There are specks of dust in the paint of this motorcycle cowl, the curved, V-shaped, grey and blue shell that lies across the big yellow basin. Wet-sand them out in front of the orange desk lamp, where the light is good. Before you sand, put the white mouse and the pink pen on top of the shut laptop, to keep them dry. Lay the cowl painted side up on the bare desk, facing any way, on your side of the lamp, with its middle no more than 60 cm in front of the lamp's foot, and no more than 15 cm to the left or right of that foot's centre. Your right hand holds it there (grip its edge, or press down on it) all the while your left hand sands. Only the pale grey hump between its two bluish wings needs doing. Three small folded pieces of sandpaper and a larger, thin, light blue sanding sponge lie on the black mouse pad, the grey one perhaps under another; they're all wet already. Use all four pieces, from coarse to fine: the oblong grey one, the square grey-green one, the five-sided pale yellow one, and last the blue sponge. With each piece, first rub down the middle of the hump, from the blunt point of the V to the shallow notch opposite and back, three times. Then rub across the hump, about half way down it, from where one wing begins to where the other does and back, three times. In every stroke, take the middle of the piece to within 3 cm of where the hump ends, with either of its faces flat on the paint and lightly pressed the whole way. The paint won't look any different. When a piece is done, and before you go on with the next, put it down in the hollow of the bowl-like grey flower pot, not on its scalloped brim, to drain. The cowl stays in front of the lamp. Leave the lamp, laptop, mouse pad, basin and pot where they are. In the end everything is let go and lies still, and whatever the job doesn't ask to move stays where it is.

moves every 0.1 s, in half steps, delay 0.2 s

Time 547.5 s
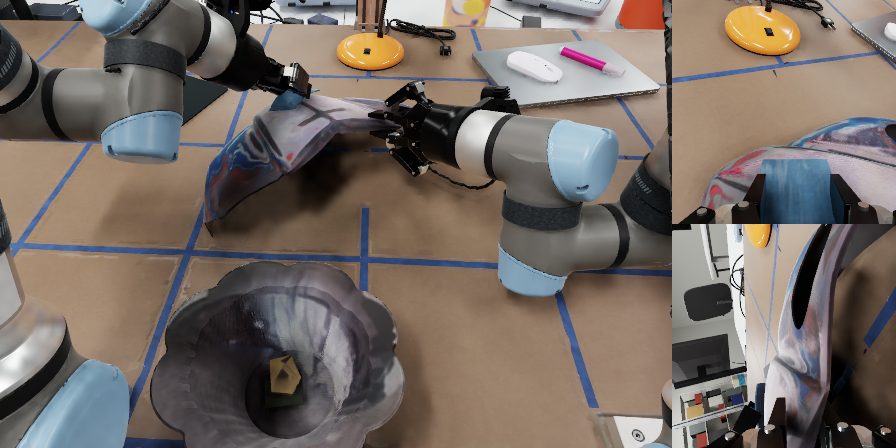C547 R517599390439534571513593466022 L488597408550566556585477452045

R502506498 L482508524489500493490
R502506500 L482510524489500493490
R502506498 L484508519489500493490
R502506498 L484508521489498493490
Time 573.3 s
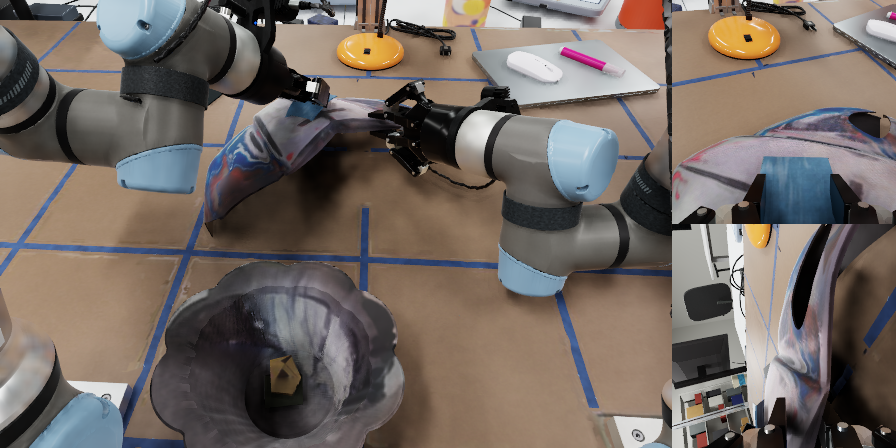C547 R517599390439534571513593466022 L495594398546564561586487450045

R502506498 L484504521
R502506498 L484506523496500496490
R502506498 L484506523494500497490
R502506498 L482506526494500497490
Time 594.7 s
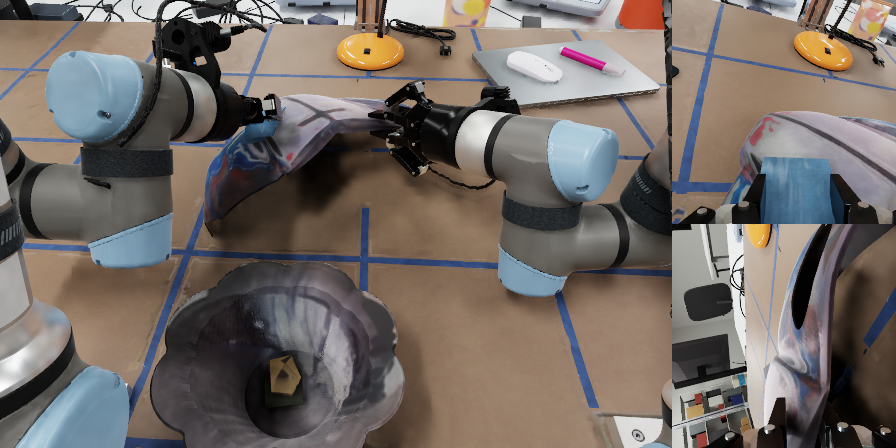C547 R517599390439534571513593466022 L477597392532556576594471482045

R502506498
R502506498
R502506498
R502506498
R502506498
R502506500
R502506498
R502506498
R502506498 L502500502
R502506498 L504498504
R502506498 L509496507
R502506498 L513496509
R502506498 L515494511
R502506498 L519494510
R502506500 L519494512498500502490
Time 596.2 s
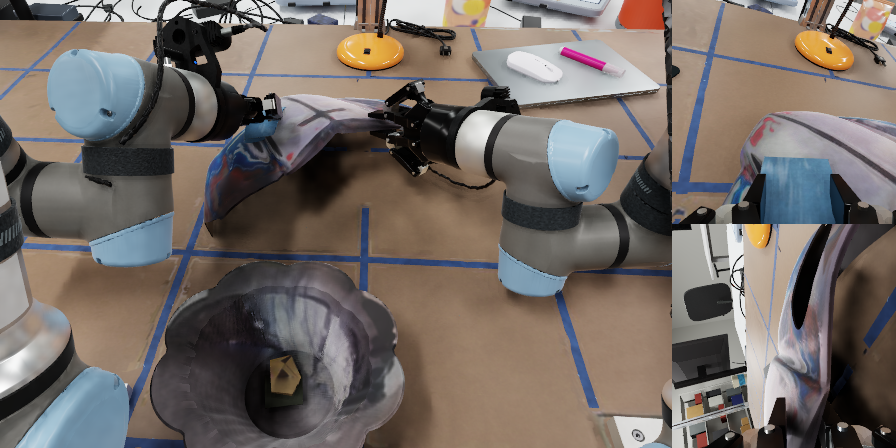C547 R517599390439534571513593466022 L477598393532557576594471482045

R502506500 L521494512
R502506498 L521494512
R502506498 L521494512
R502506498 L521494510498500502490
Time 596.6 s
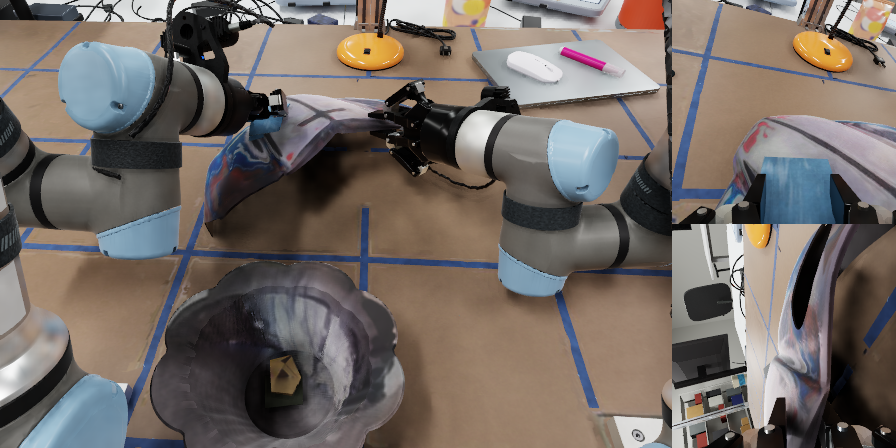C547 R517599390439534571513593466022 L479597394531557576594472482045

R502506498 L521494510
R502506498 L521494510498500504490
R502506498 L519494510
R502506498 L519494512498500504490
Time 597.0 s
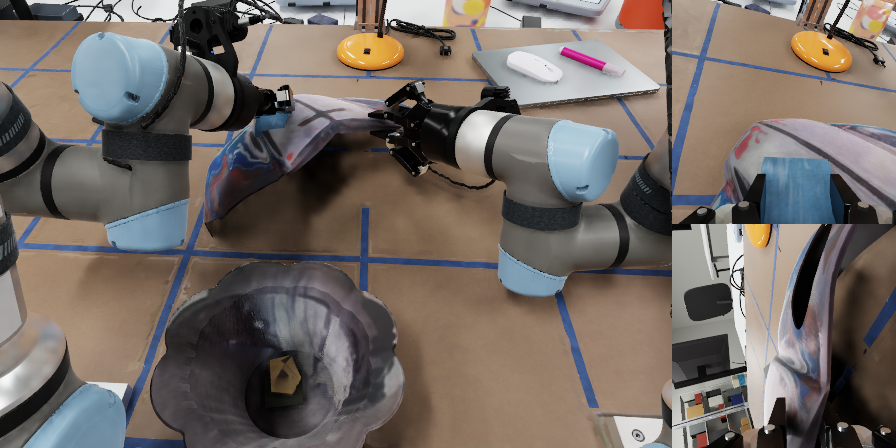C547 R517599390439534571513593466022 L481597396531558575595472483045

R502506498 L519494512498500504490
R502506498 L519494512499500506490
R502506498 L521494512497500506490
R502506498 L521492510497498506490
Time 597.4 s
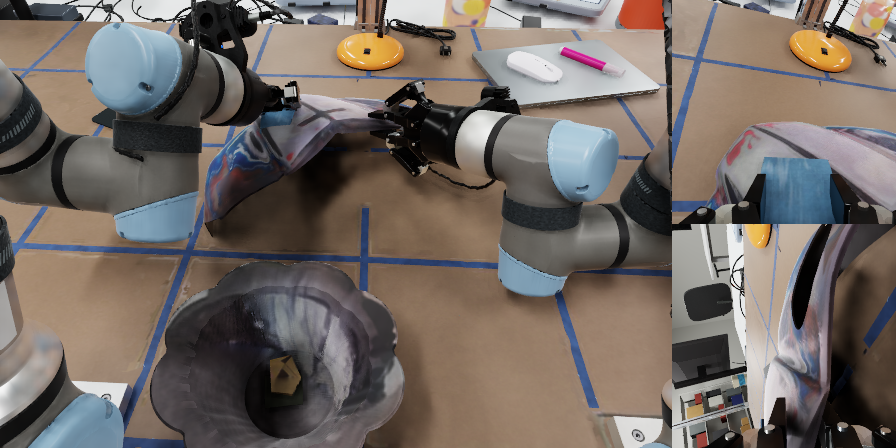C547 R517599390439534571513593466022 L483596397529559575595474483045

R502506498 L521492510497498506490
R502506498 L521492510495498506490
R502506500 L521492512495500508490
R502506498 L521494514493500511490
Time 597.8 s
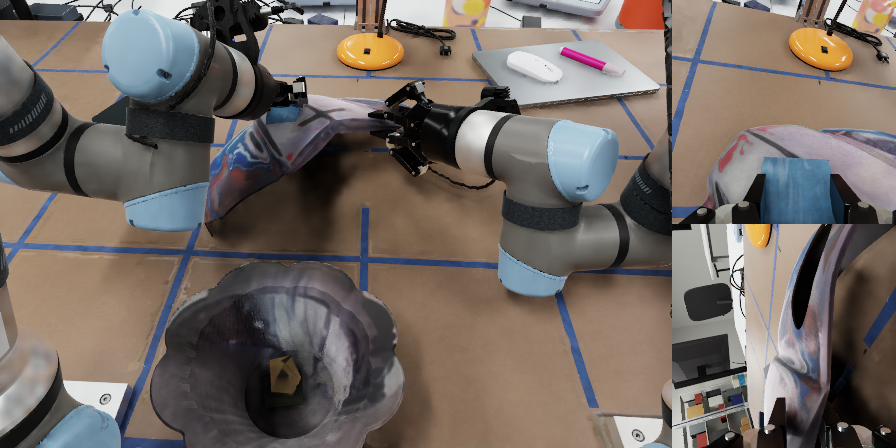C547 R517599390439534571513593466022 L485596398527561574596476484045

R502506498 L523494514493498511490
R502506498 L523494514491498513490
R502506498 L523494514489498515490
R502506498 L521494512489498515490
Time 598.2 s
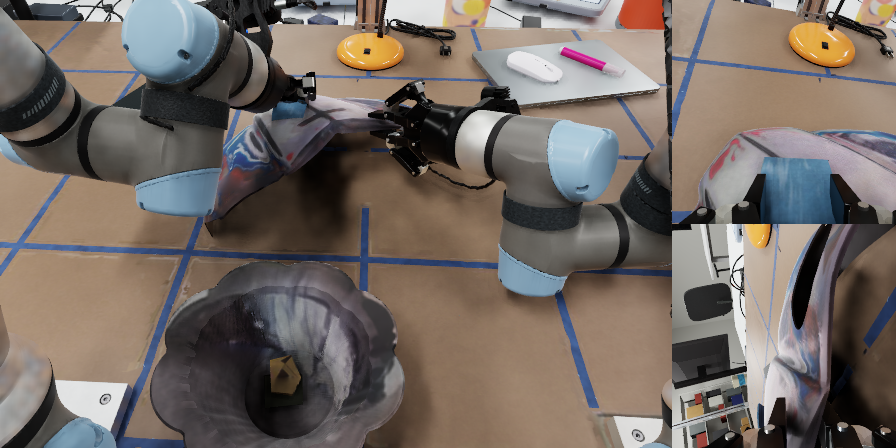C547 R517599390439534571513593466022 L487595400524564573597480485045

R502506498 L521494512489498515490
R502506498 L519496512489498517490
R502506498 L519496512487498517490
R502506500 L519498512487498517490
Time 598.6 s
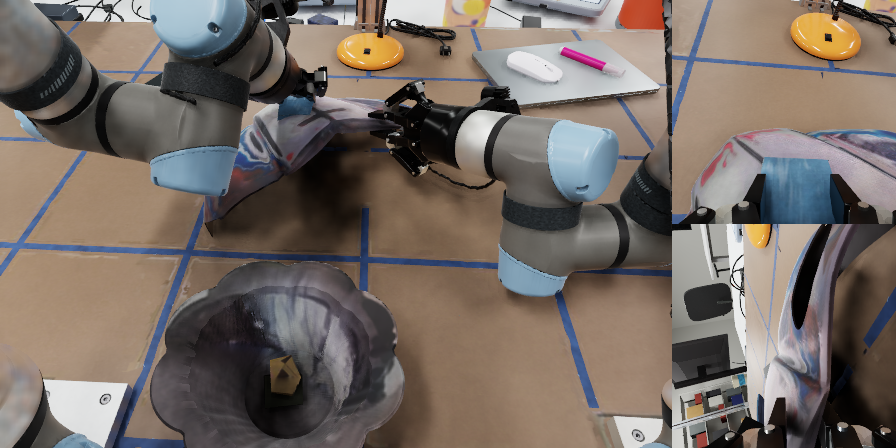C547 R517599390439534571513593466022 L490595401519569570598485487045

R502506498 L521498512487498517490
R502506498 L521500512487498517490
R502506498 L521500512487498517490
R502506498 L523502514487498517490
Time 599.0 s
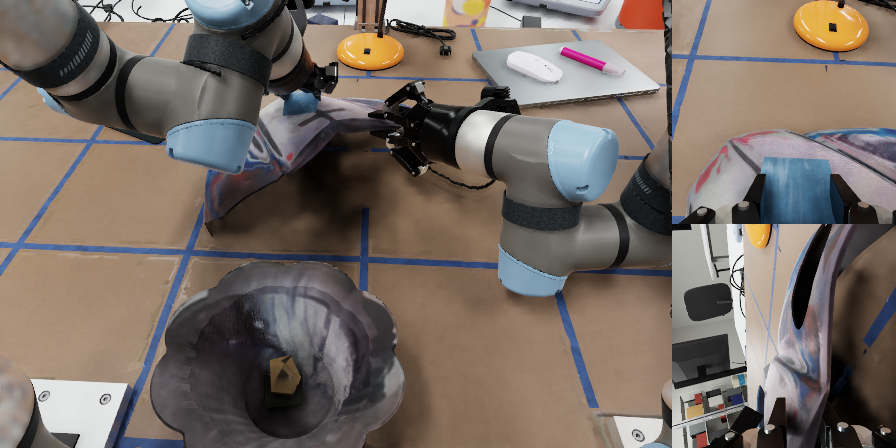C547 R517599390439534571513593466022 L492595403513574566599492489045

R502506498 L523504514487496517490
R502506498 L523504516487496517490
R502506498 L523506516487496517490
R502506498 L521506514489498515490
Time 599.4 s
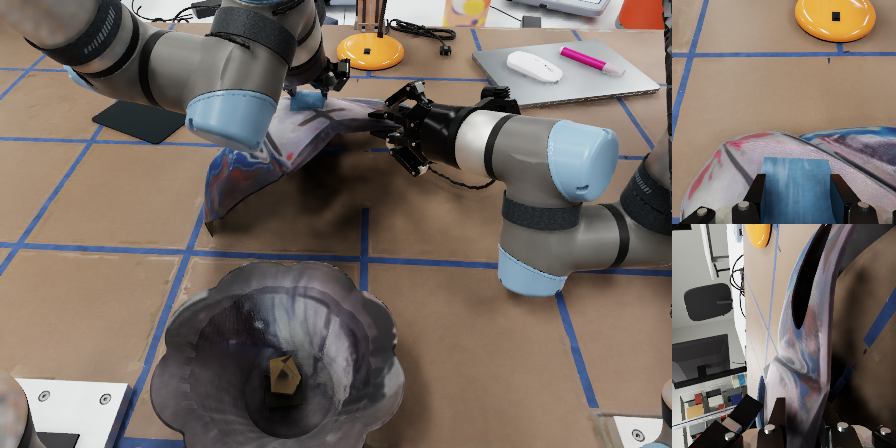C547 R517599390439534571513593466022 L494596405507578562600498490045

R502506500 L521506514489498513490
R502506498 L521506514489498513490
R502506498 L519504512491498511490
R502506498 L519506512491498513490
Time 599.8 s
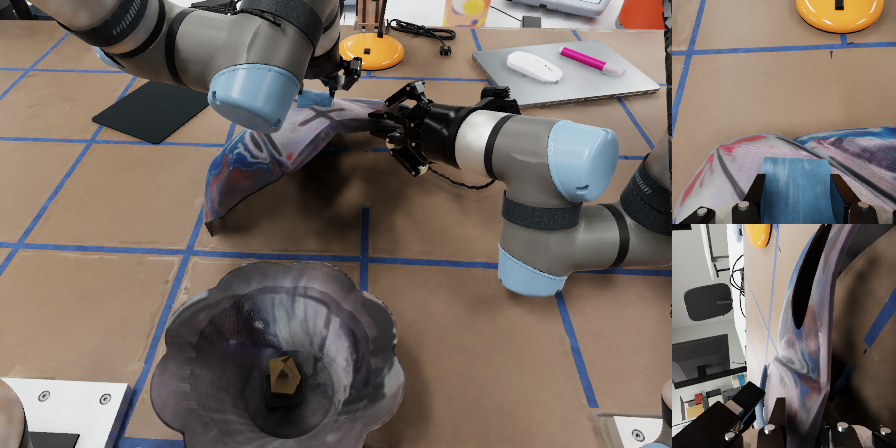C547 R517599390439534571513593466022 L496597407501581558600505492045

R502506498 L521508514489498513490
R502506498 L519508514491498511490
R502506498 L521508514491498511490
R502506498 L521510516491498511490
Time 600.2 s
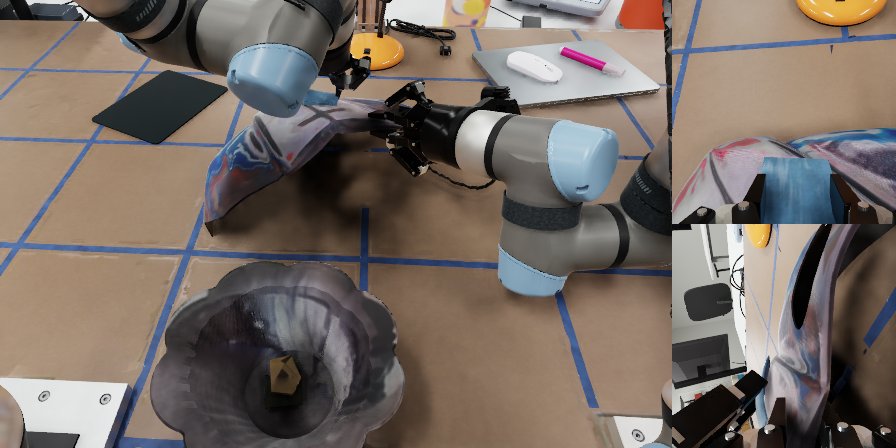C547 R517599390439534571513593466022 L499597408496584555599509492045

R502506498 L523510516489498511490
R502506498 L521510516491498511490
R502506498 L519510514491498509490
R502506498 L511504507496498504490
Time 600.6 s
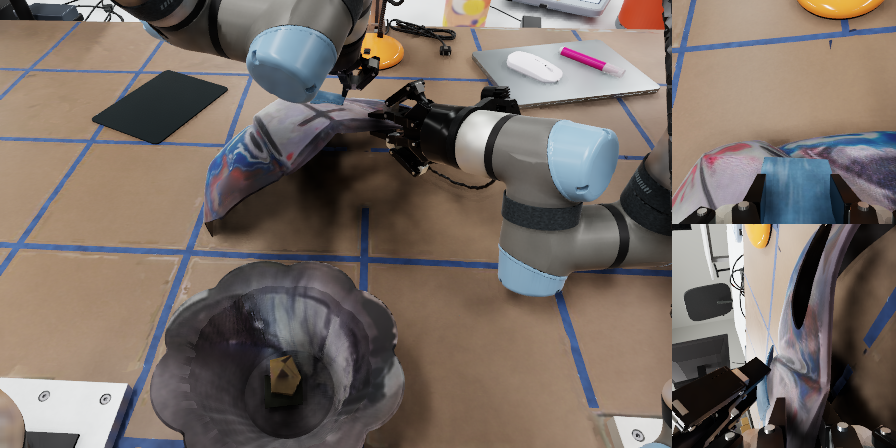C547 R517599390439534571513593466022 L501599410492585551599514493045

R502506498 L504500500
R502506498 L493494493504500496490
R502506498 L487490489507502493490
R502506498 L483488483509502489490
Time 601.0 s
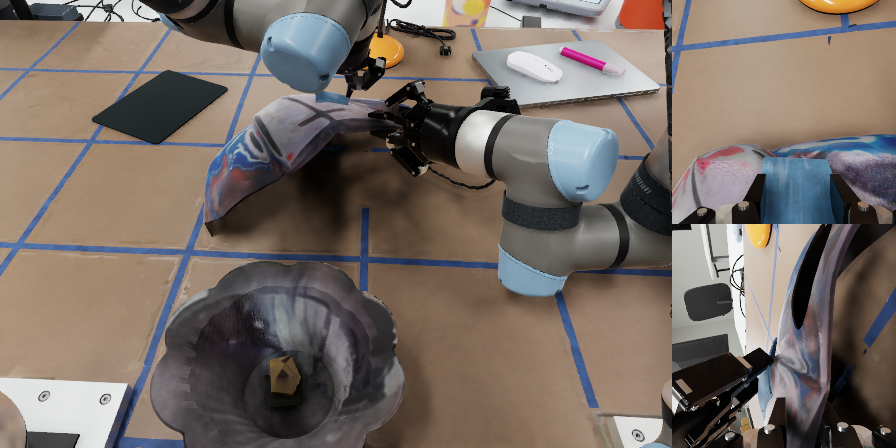C547 R517599390439534571513593466022 L502600411490587549598516493045

R502506498 L483488487509502491490
R502506498 L481488486509502489490
R502506498 L481488486509502489490
R502506500 L481490486509502489490
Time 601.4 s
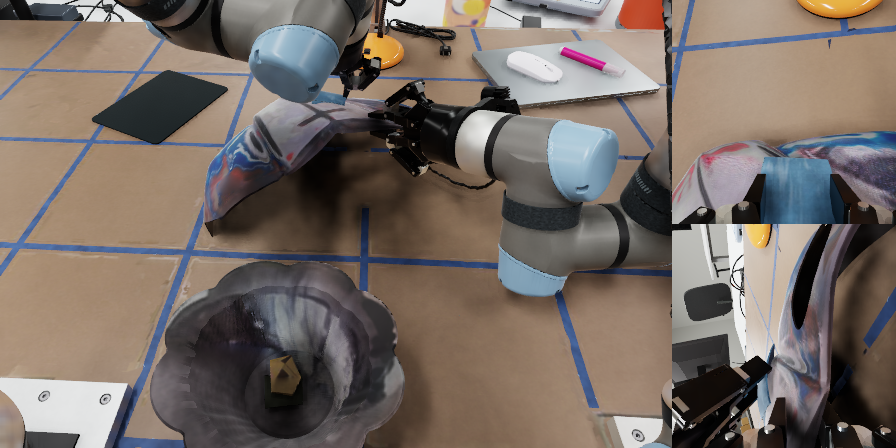C547 R517599390439534571513593466022 L501599410493585552599513493045

R502506498 L481490484511502489490
R502506498 L479490484511504487490
R502506498 L481492486509502489490
R502506498 L479492484511504487490
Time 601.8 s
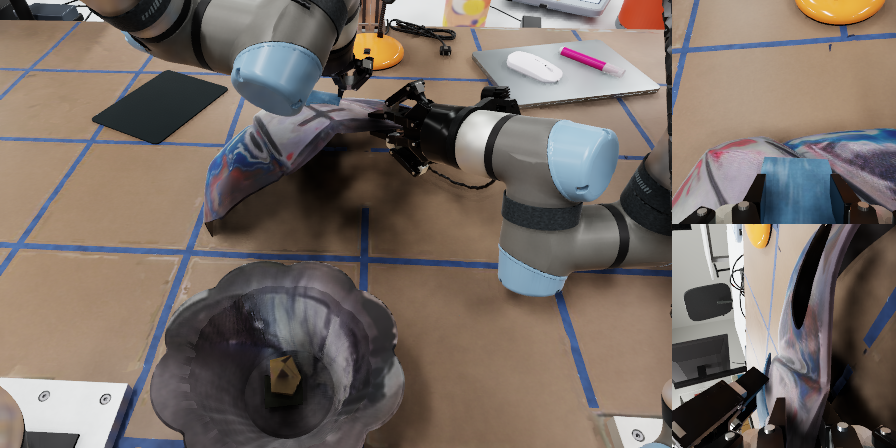C547 R517599390439534571513593466022 L499598408497583555599508492045

R502506498 L479492484511502485490
R502506498 L481492486509502487490
R502506500 L481492486511502487490
R502506498 L479492484511502485490
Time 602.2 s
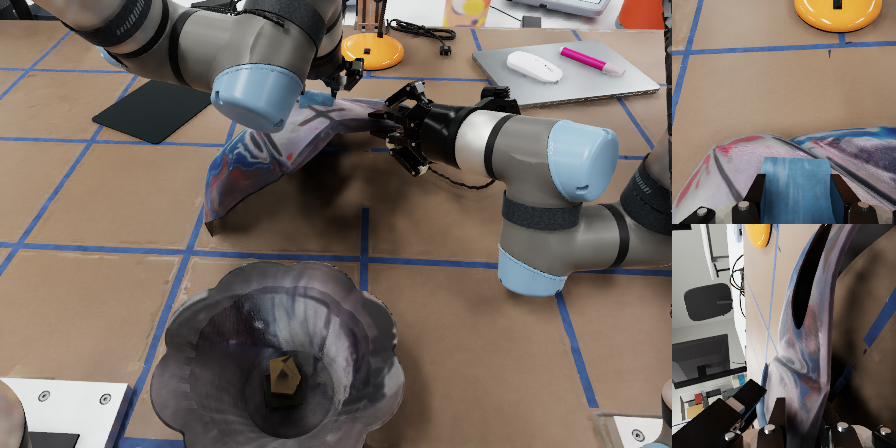C547 R517599390439534571513593466022 L497597406502581559600503491045

R502506498 L479492484513502485490
R502506498 L479494484513504483490
R502506498 L479494484513504483490
R502506498 L481496484513504483490
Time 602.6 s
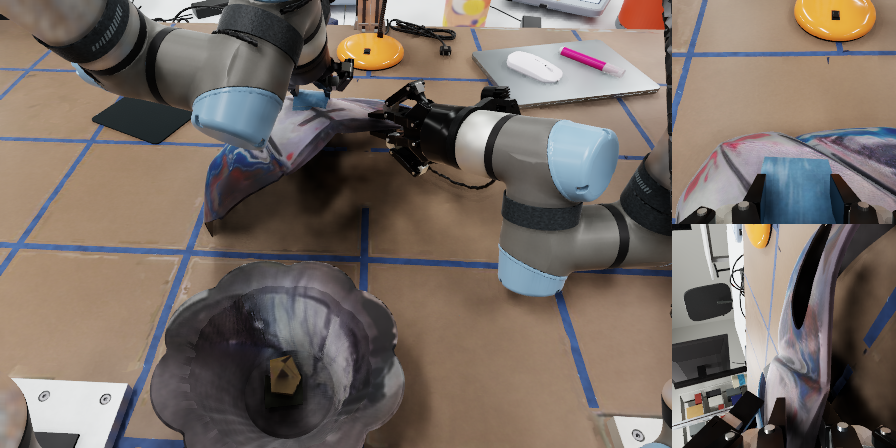C547 R517599390439534571513593466022 L494596405508577563600498490045

R502506498 L481496486513504483490
R502506498 L481498486513502483490
R502506498 L481498486513502483490
R502506500 L481500486513502483490
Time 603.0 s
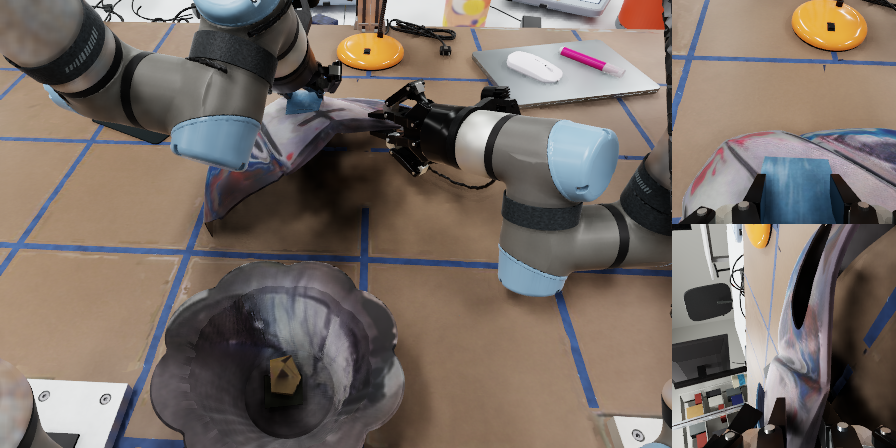C547 R517599390439534571513593466022 L492595403514573567599491488045

R502506498 L479500486513502483490
R502506498 L479502486513502483490
R502506498 L479502484513504483490
R502506498 L477504484511504485490
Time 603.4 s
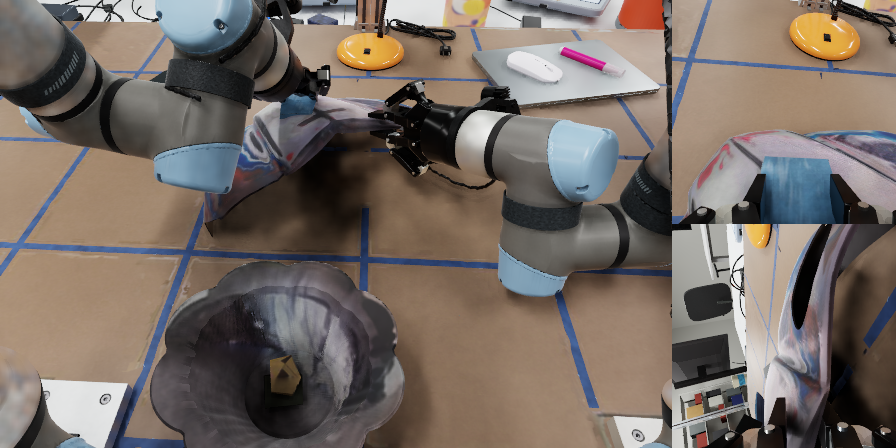C547 R517599390439534571513593466022 L490595401520568570598484487045

R502506498 L476504482509502485490
R502506498 L474504482509502487490
R502506498 L479504484507502489490
R502506498 L477504484505502492490
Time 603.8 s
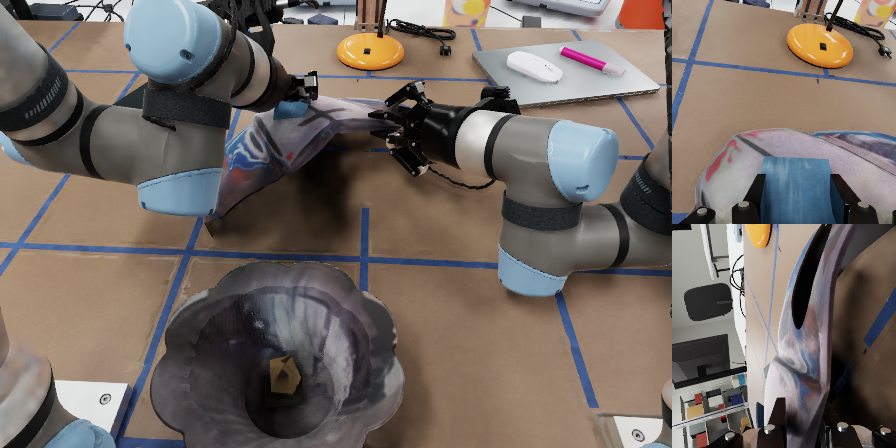C547 R517599390439534571513593466022 L487595400526563573596479485045

R502506498 L477506484505502492490
R502506498 L477506484503502494490
R502506498 L477506486503500494490
R502506498 L479506486
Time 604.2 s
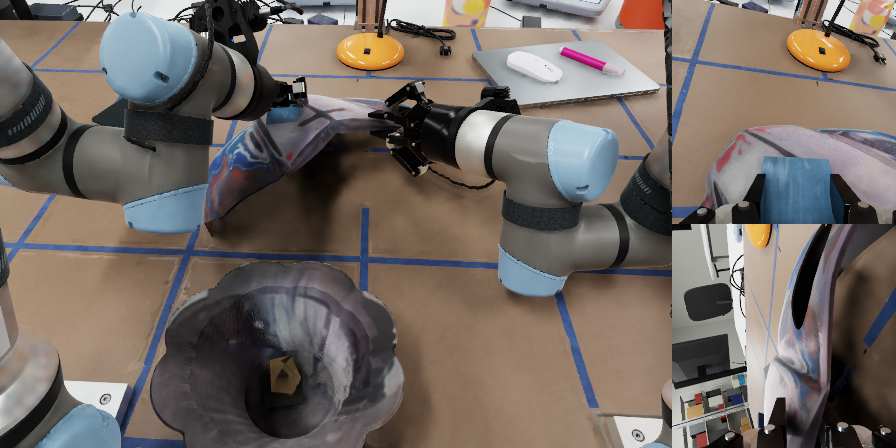C547 R517599390439534571513593466022 L485596398529560575595475483045

R502506498 L479506486502500496490
R502506498 L481504488
R502506498 L485504489
R502506500 L485504491502500496490
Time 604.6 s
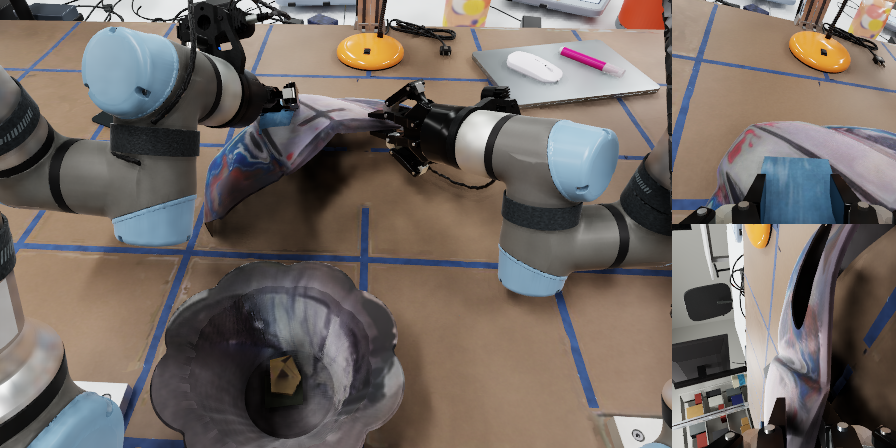C547 R517599390439534571513593466022 L482596396530558576595473483045

R502506500 L487504491
R502506498 L487504491
R502506498 L487504491
R502506498 L489504493
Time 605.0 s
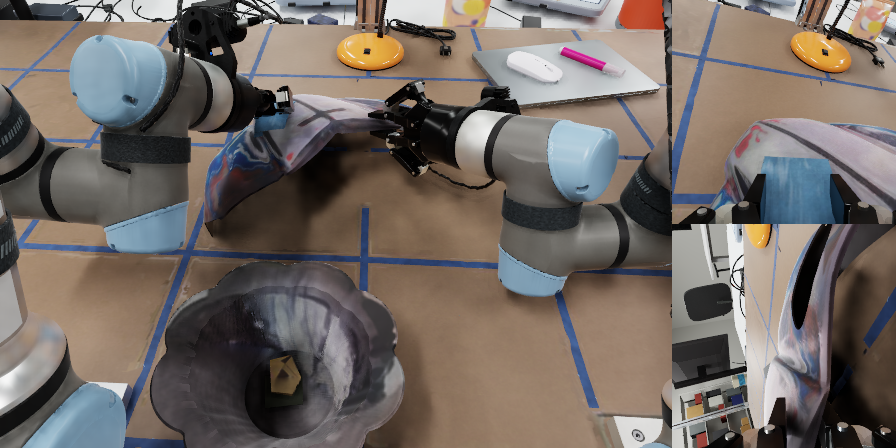C547 R517599390439534571513593466022 L480597395531557576594472483045

R502506498 L489504493
R502506498 L492504495
R502506498 L492504495498502498490
R502506498 L492504495
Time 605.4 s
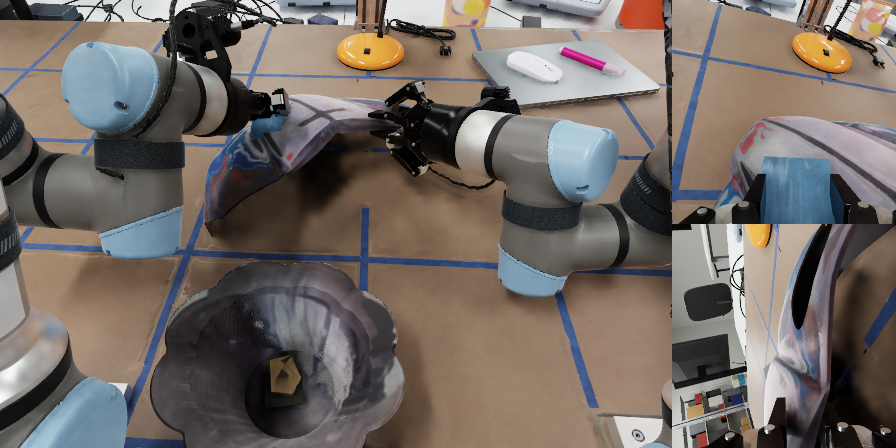C547 R517599390439534571513593466022 L479597394531557576594471482045

R502506498 L492504495
R502506498 L492502495
R502506498 L494502495
R502506498 L494502495
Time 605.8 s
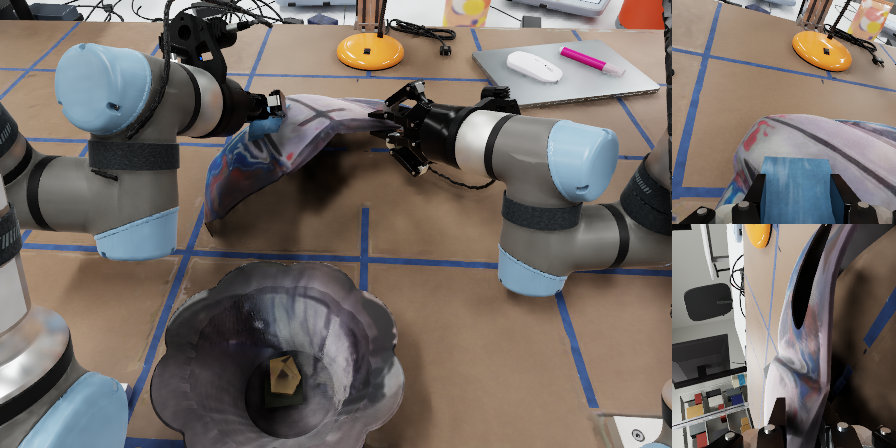C547 R517599390439534571513593466022 L478597394532557576594471482045

R502506498 L494502495
R502506498 L494502495
R502506500 L492502495
R502506498 L492502495
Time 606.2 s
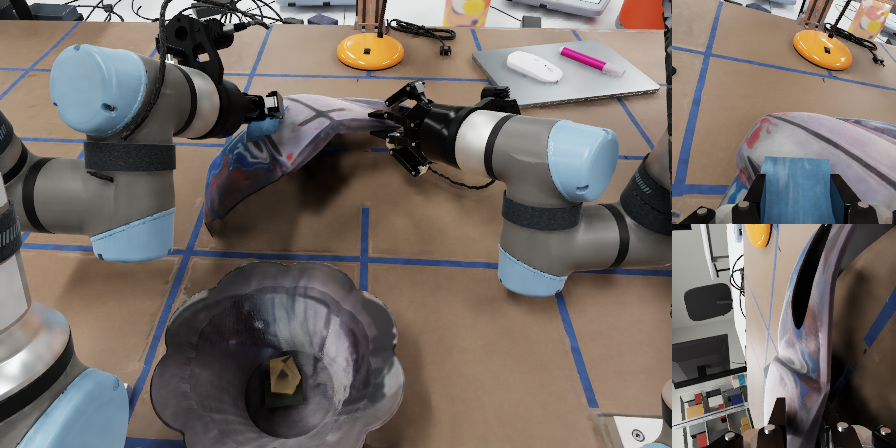C547 R517599390439534571513593466022 L477597393533557575594470482045

R502506498 L494502497
R502506498 L496500496
R502506498
R502506498
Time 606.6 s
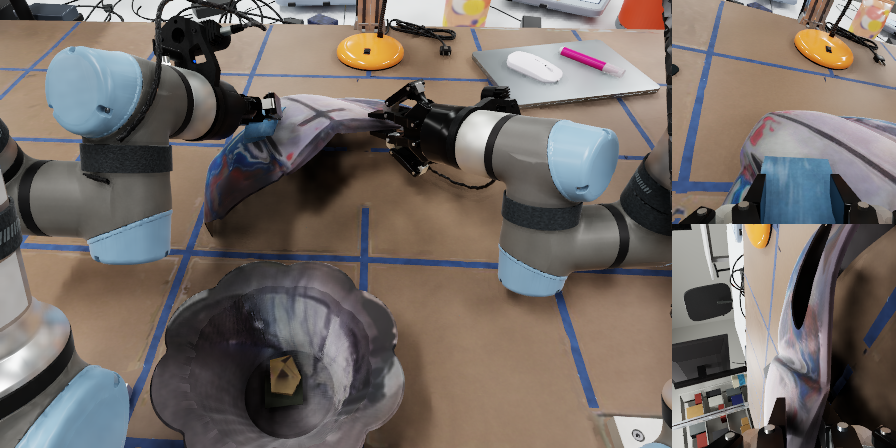C547 R517599390439534571513593466022 L477598393533557575594470482045

R502506498
R502506498
R502506500
R502506498
R502506498
R502506498
R502506498
R502506498
R502506498
R502506498 L502498502
R502506498 L504496506
R502506498 L509494507
R502506498 L513494511
R502506498 L517492511
R502506500 L519492510502500502490
R502506500 L519492510
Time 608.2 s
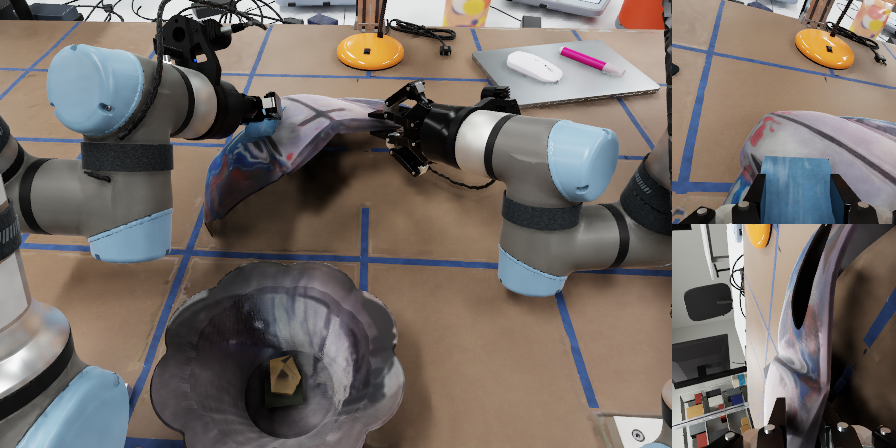C547 R517599390439534571513593466022 L477598393532557575594471482045

R502506498 L519492512
R502506498 L519494512500498502490
R502506498 L519494512
R502506498 L519494512498498504490
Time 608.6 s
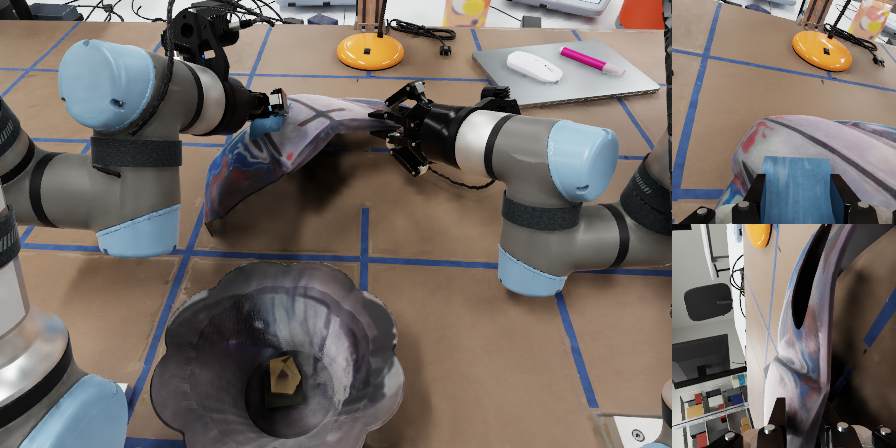C547 R517599390439534571513593466022 L479597394532557576594471482045

R502506498 L521494512
R502506498 L521494510
R502506498 L521494510498500504490
R502506498 L519494510
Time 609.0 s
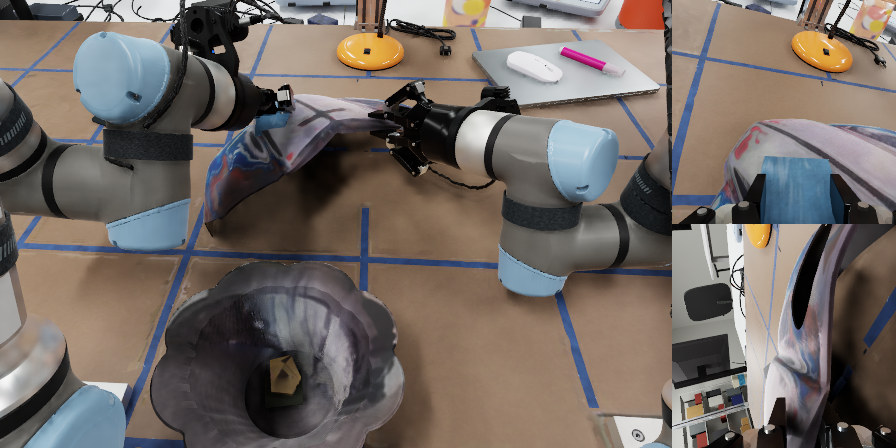C547 R517599390439534571513593466022 L481597396530558576595472483045

R502506498 L519494512498500504490
R502506498 L519494512498500504490
R502506498 L521494512497500506490
R502506498 L521494512497500506490
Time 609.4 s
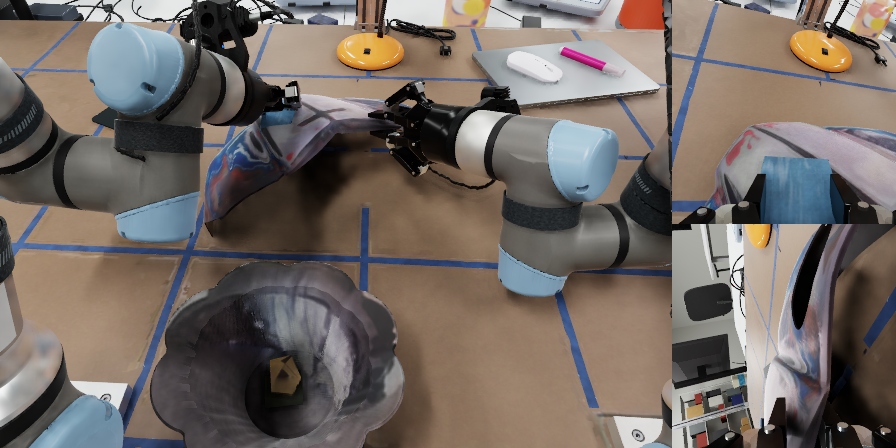C547 R517599390439534571513593466022 L483596397529559575595474484045

R502506498 L521494510497500506490
R502506498 L521494510495500506490
R502506498 L521494512495500508490
R502506498 L523494512493500511490
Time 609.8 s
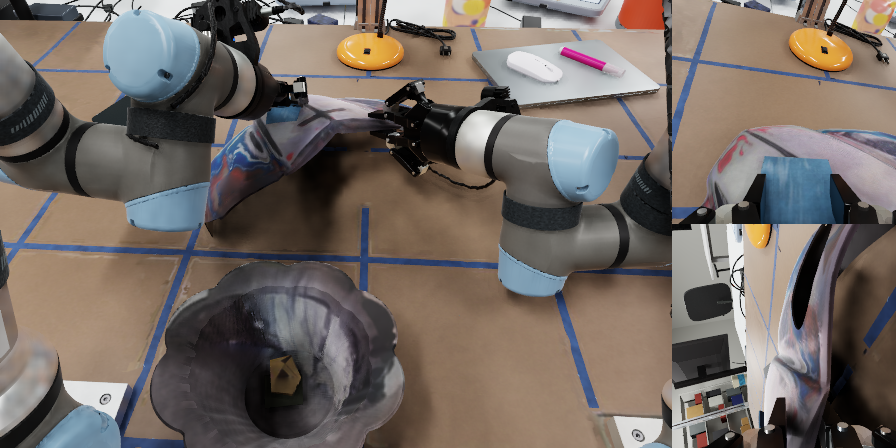C547 R517599390439534571513593466022 L485596399527561574596477484045

R502506498 L523494514491498513490
R502506498 L523494514491498513490
R502506498 L523494514489498515490
R502506500 L521494512489498515490
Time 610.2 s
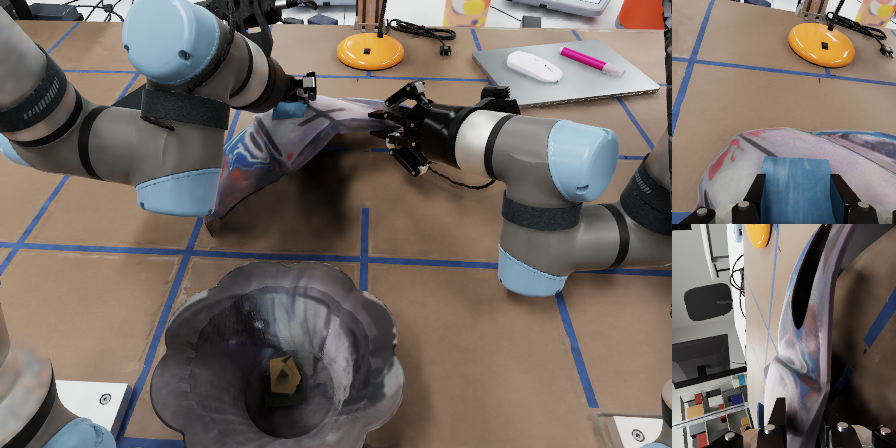C547 R517599390439534571513593466022 L487595400524564573597480485045

R502506498 L521494512489498515490
R502506498 L521494512489498515490
R502506498 L519496512487498517490
R502506498 L519496512487498517490
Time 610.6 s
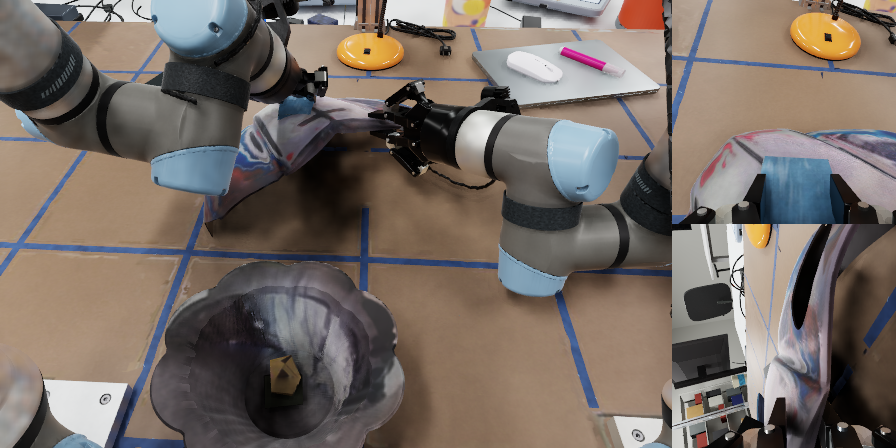C547 R517599390439534571513593466022 L490595402519569570598485487045

R502506498 L519498512487498517490
R502506498 L519500512487498517490
R502506498 L521500512487496517490
R502506498 L521502514487496517490
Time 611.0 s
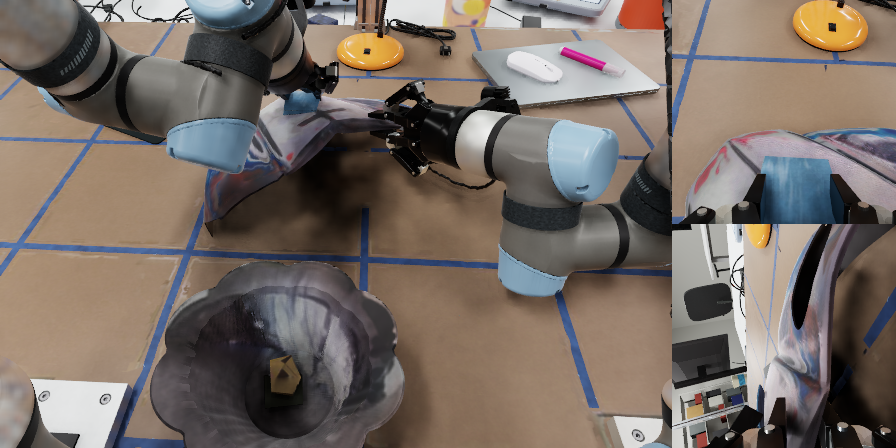C547 R517599390439534571513593466022 L492595403514574566599492489045

R502506498 L523504514487496517490
R502506498 L523506516487498517490
R502506498 L525506516487498517490
R502506500 L521506514489498515490
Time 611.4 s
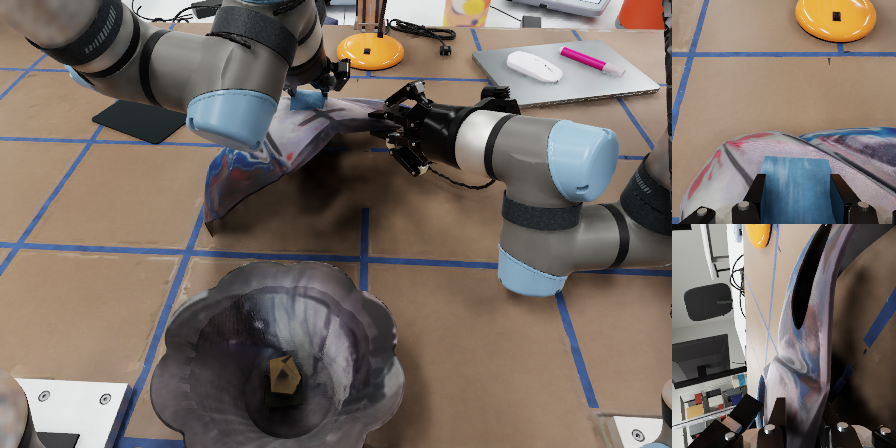C547 R517599390439534571513593466022 L494596405507578562600498491045

R502506500 L521506514489498515490
R502506498 L521506514489498515490
R502506498 L519504512491498511490
R502506498 L519506514491498511490
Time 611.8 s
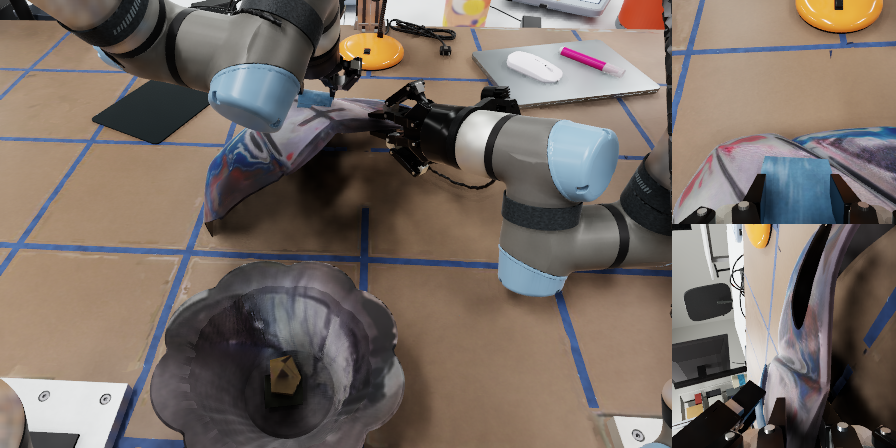C547 R517599390439534571513593466022 L497597407501581558600505492045

R502506498 L521508514491498511490
R502506498 L519508514491498511490
R502506498 L521508514491498511490
R502506498 L521510514491498511490
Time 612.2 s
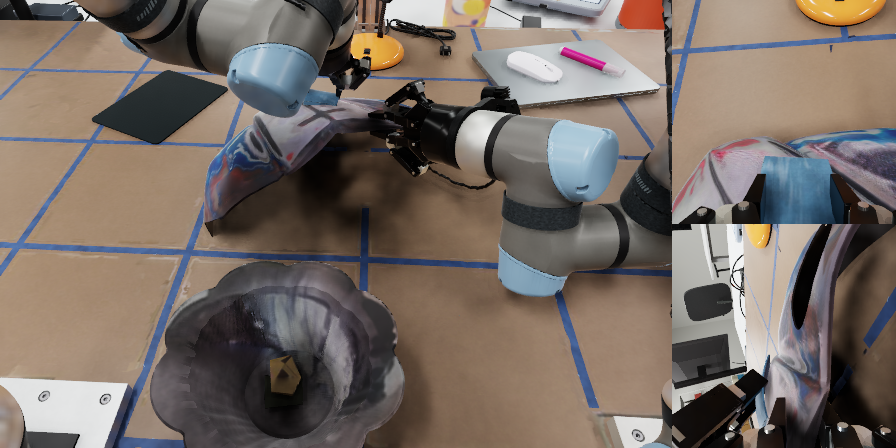C547 R517599390439534571513593466022 L499598408497584555599509492045

R502506498 L523510516489498513490
R502506498 L521510516491498511490
R502506498 L519510514491498511490
R502506498 L511504507496498504490
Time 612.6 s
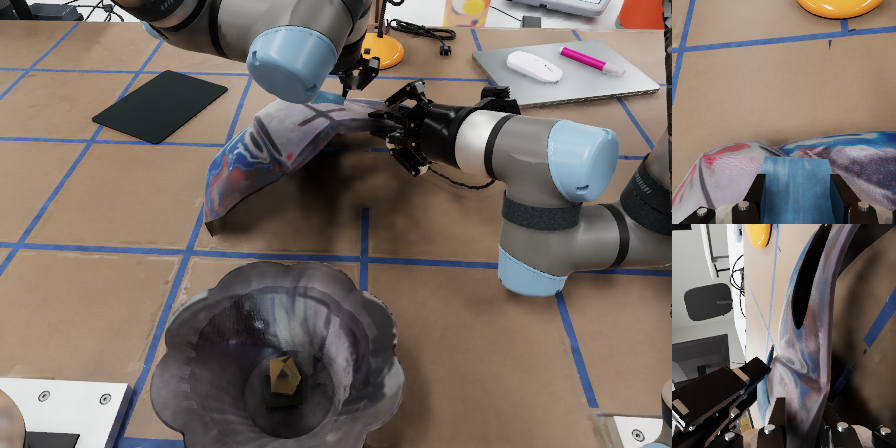C547 R517599390439534571513593466022 L501599410492585551599514493045

R502506498 L504500500
R502506498 L493494493504500496490
R502506500 L487490489507502491490
R502506498 L483488483509502489490
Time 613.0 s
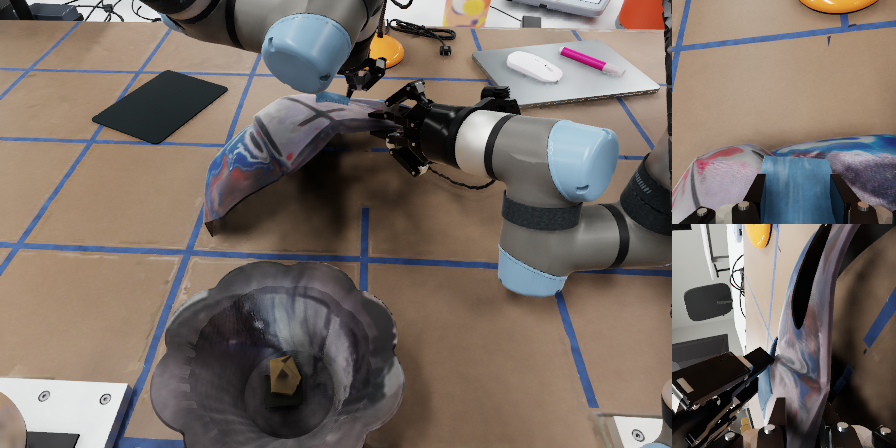C547 R517599390439534571513593466022 L502600411489586549598516493045

R502506498 L483488487509502491490
R502506498 L483488485509502489490
R502506498 L481488486509502489490
R502506498 L481490486509502489490
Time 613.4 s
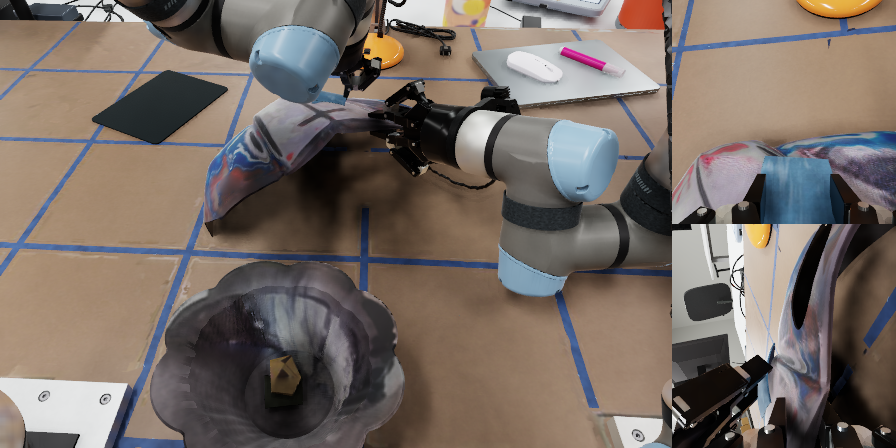C547 R517599390439534571513593466022 L501599410493585552599513493045

R502506498 L479490484511502487490
R502506498 L479490484511502487490
R502506498 L481492486509502489490
R502506498 L479492484511502487490
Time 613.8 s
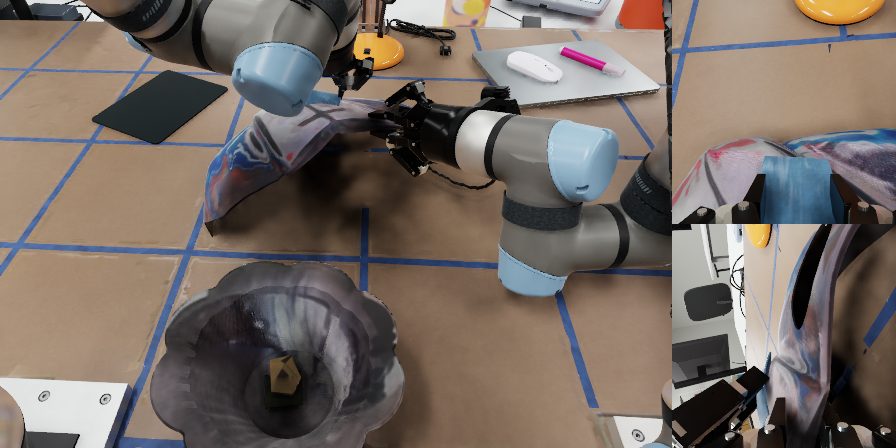C547 R517599390439534571513593466022 L499598408497583555599508492045

R502506500 L479492484511504487490
R502506498 L481492486509502487490
R502506498 L481492486511504487490
R502506498 L481492484511502485490
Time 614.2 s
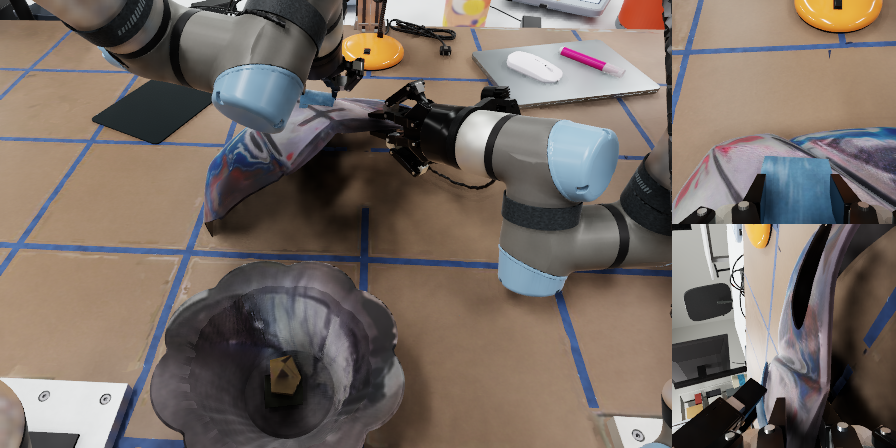C547 R517599390439534571513593466022 L497597406502581559600503491045

R502506498 L479492484513502485490
R502506498 L479494484513502483490
R502506498 L479494484513504483490
R502506498 L479496484513504483490
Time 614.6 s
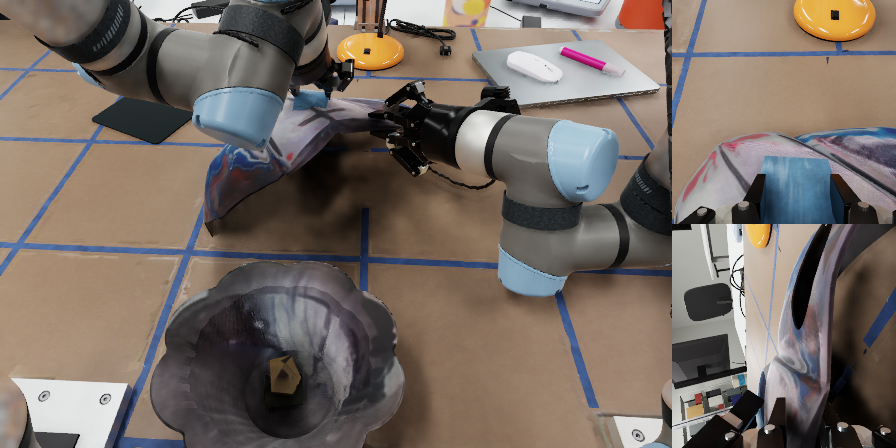C547 R517599390439534571513593466022 L495596405508577563600498490045

R502506498 L481496486513504483490
R502506500 L481498486513504483490
R502506498 L481498486513502483490
R502506498 L481500486513502483490
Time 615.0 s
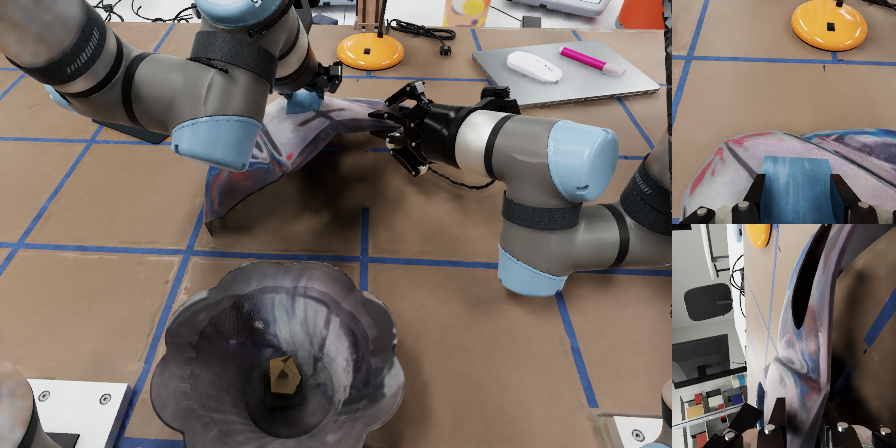C547 R517599390439534571513593466022 L492595403514573567599491489045

R502506498 L479500486513502483490
R502506498 L479502486513502483490
R502506498 L479502484511502483490
R502506498 L477504484511502483490
